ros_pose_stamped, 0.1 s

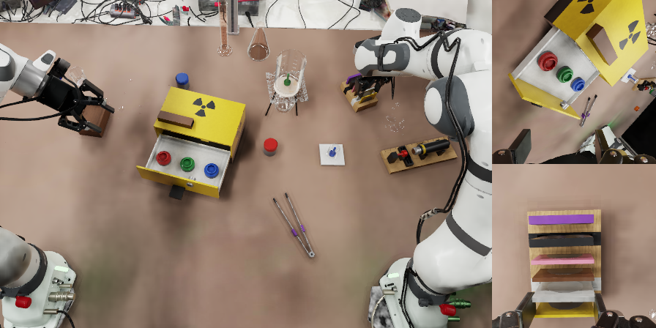R 638 -468 72, 0 0 -100, 38 -92 0, 60. L 371 341 272, -14 -75 -64, 54 -60 59, 65. Camera -198 -30 1184, 44 -1 -90, 2 -100 2
right_pose: {position: {x: 0.6376, y: -0.4680, z: 0.0725}, orientation: {x: 0.981, y: 0.195, z: 0.000, w: 0.001}}
right_gripper: {position: 0.0596}
left_pose: {position: {x: 0.3712, y: 0.3414, z: 0.2716}, orientation: {x: 0.876, y: 0.232, z: -0.180, w: 0.382}}
left_gripper: {position: 0.0648}

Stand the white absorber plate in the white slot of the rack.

right_pose: {position: {x: 0.6364, y: -0.4664, z: 0.0766}, orientation: {x: 0.981, y: 0.195, z: 0.001, w: 0.000}}
right_gripper: {position: 0.0196}
left_gripper: {position: 0.0645}
